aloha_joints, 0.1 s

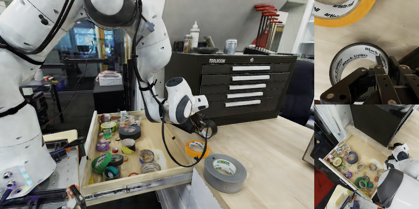R joints -12 45 2 -113 -41 197 20, 706 -24 47, 58 10 -81, -20 98 -2, 13. Camera 177 -537 448, 44 82 -36, 88 -47 2
[-0.216, 0.786, 0.027, -1.973, -0.717, 3.446, 0.350, 0.15]

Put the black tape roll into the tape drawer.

[-0.224, 0.541, 0.091, -2.176, -0.855, 3.145, 0.222, 0.00]
